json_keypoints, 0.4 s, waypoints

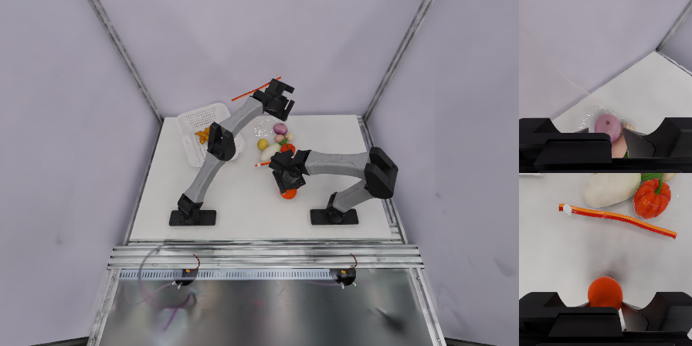R 103 -119 66, 29 9 -95, 38 -92 3, 56. L 484 -90 130, 56 -43 -71, -61 -79 0, 68. Camera -339 -6 955, 51 2 -86, 0 -100 -2
{"right": {"points": [68.7, -129.4, 180.5, 88.9, -83.8, 65.0, 118.1, -154.2, 67.4]}, "left": {"points": [416.6, -38.2, 214.8, 457.3, -124.6, 129.9, 510.9, -55.0, 130.3]}}

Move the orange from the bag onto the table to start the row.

{"right": {"points": [70.0, -126.1, 178.4, 95.7, -85.4, 64.7, 117.4, -139.3, 65.1]}, "left": {"points": [418.2, -41.8, 199.7, 454.2, -128.0, 112.4, 510.5, -59.5, 112.9]}}
